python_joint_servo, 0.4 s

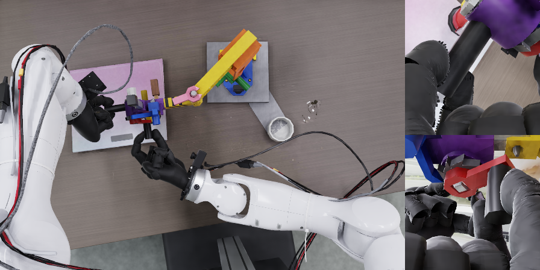R joints -56 -77 4 -77 -148 25 14, 449 168 183, 88 26 -39, -1 -83 -56, 15, tips 15 -129 192, 15 -158 188, -2 -123 118, 10 -123 107, 23 -120 99. L joints -14 -67 59 -51 132 53 80, 517 243 209, 45 -40 -80, -87 0 -49, 13, tips -15 129 193, -17 151 191, -27 122 117, -12 121 111, 6 120 104. Camera 347 50 1167, 8 -1 -100, -16 -99 0
right.servo_j([-0.973, -1.342, 0.072, -1.344, -2.580, 0.437, 0.239])
right.gripper.move(0.015)
right.move_thumb(0.015, -0.129, 0.192)
right.move_index(0.015, -0.158, 0.188)
right.move_middle(-0.002, -0.123, 0.118)
right.move_ring(0.010, -0.123, 0.107)
right.move_little(0.023, -0.120, 0.099)
left.servo_j([-0.237, -1.171, 1.036, -0.881, 2.304, 0.931, 1.393])
left.gripper.move(0.013)
left.move_thumb(-0.015, 0.129, 0.193)
left.move_index(-0.017, 0.151, 0.191)
left.move_middle(-0.027, 0.122, 0.117)
left.move_ring(-0.012, 0.121, 0.111)
left.move_little(0.006, 0.120, 0.104)

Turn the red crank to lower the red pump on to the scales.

right.gripper.move(0.000)
right.move_little(0.024, -0.120, 0.099)
left.gripper.move(0.000)
left.move_index(-0.017, 0.152, 0.191)
left.move_middle(-0.027, 0.122, 0.116)
